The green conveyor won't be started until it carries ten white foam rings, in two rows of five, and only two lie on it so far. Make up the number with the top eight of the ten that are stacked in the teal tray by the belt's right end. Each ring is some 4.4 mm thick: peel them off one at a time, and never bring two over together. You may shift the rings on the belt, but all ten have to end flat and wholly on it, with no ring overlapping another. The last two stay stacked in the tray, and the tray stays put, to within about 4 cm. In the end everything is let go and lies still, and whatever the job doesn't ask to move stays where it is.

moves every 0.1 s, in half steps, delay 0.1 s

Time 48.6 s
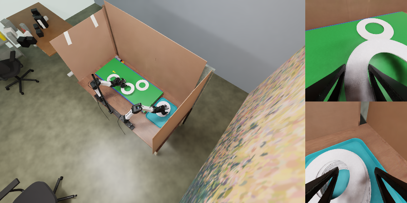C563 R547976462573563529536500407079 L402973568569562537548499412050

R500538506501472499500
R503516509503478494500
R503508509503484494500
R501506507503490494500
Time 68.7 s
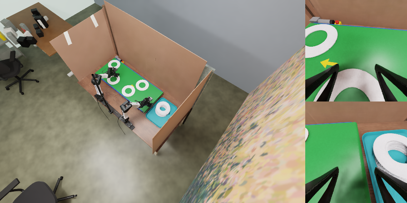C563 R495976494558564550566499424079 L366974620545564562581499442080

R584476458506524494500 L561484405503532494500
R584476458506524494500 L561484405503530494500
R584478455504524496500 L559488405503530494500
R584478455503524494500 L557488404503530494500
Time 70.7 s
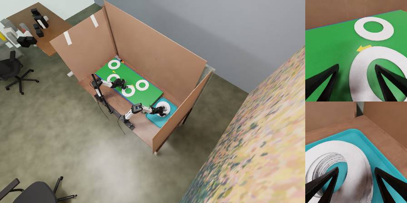C563 R542985460574564523530499405079 L405978568571560537545500411080

R513496507503496497500 L485532484494496503500
R511500503 L488528484
R511500503 L486526483
R511500503 L485530481494500503500
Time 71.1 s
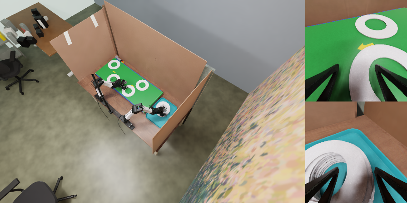C563 R542987460574563524531499405079 L404981568570560538547501412080

R511502503 L488528481
R510502504 L488526481
R508504503 L485526481
R507504502 L486526483
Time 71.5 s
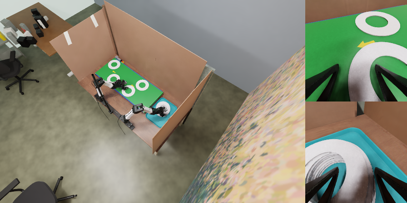C563 R543989460574563524531499405079 L404984568570561537547500412080

R506500503 L486522483
R506498503 L486518483
R504498502 L486512483
R504498502 L488510484
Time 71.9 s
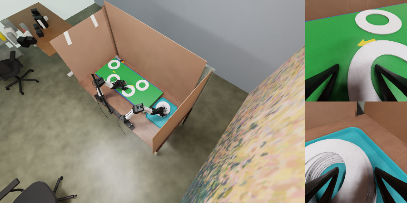C563 R543989460574562524531499405079 L404985568570561537547500412080

R504498502 L488510484
R503498503 L488510484
R504496502 L492506486
R504494502 L493504487
R506494500 L493504487
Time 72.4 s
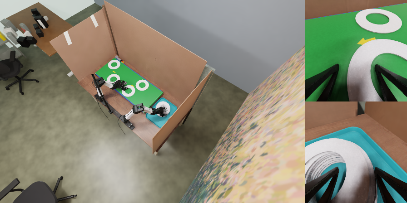C563 R543990460574563525532500405079 L403986567570561537547500412080

R506494500 L495504491
R506494500 L496504496
R506492500 L497504497
R506492500 L497502497
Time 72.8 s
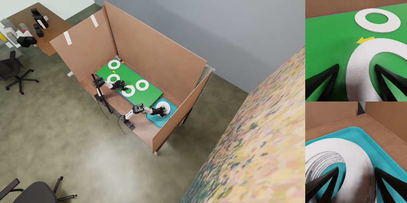C563 R543990460574562525532500405079 L403986566570561537547499412080

R503494500 L497502497
hold
hold
hold
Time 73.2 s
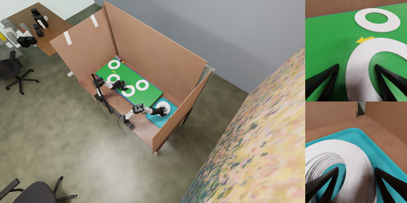C563 R544989460574562525532500405079 L403986566570561537547499412080

R500498500499500499495 L500502500500500500495
R500500500499500499495 L500502500500500500495
R500500500500500500491 L499502501500498500491
R500500500500500500491 L497502503500498500491
R500500500501500499491 L498502504500498500491
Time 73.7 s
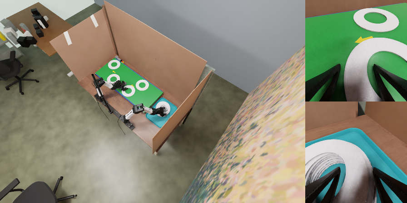C563 R544989460574562525533500405072 L403986565570561536547498412073

R500500500501500499491 L497502506500498500491
R500500500500500500491 L497502506501498501491
R497504500499500501491 L497502506501498501491
R497504500500500500491 L498502504501498501491
